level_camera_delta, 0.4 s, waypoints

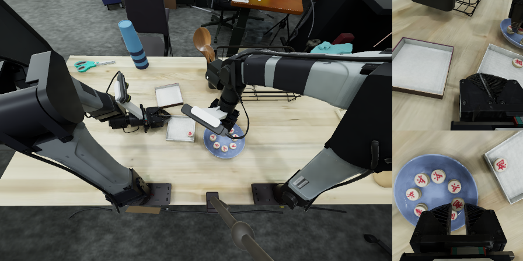R 90 479 220, -12 97 -22, -82 3 57, 24. L -113 495 287, 90 30 31, 36 -12 -92, 0. Camera 525, 1 92 40, 100 -2 0

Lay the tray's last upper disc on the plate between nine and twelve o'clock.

R500512502500500501492 L499506496497500502500
